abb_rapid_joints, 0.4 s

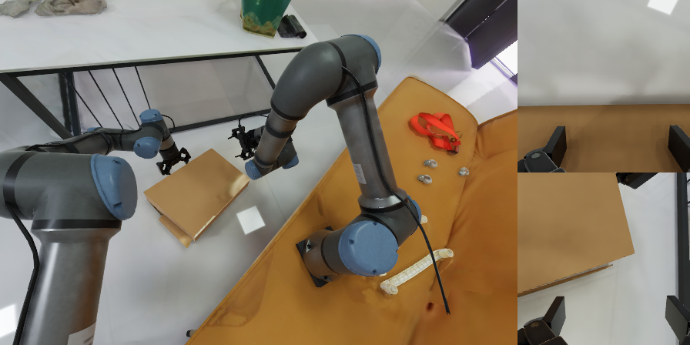R joints -83 -151 -120 28 115 -89, 567 -331 169, 36 47 -80, 89 8 45, 87. L joints -113 -170 -54 -63 76 -40, 585 -75 53, -36 -12 -92, 32 -95 0, 87. Camera 109 -41 1002, 31 -37 -88, -43 -88 22
T_ROB_R: MoveAbsJ [-82.6,-151.0,-119.6,28.3,115.0,-88.5], vmax, fine, tool0;
T_ROB_R: g_MoveTo 86.7;
T_ROB_L: MoveAbsJ [-112.6,-170.0,-54.4,-62.9,75.6,-39.9], vmax, fine, tool0;
T_ROB_L: g_MoveTo 87.2;

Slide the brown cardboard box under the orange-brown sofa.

T_ROB_R: g_MoveTo 87.4;
T_ROB_L: MoveAbsJ [-116.2,-166.4,-63.9,-58.1,72.8,-43.5], vmax, fine, tool0;
T_ROB_L: g_MoveTo 87.6;
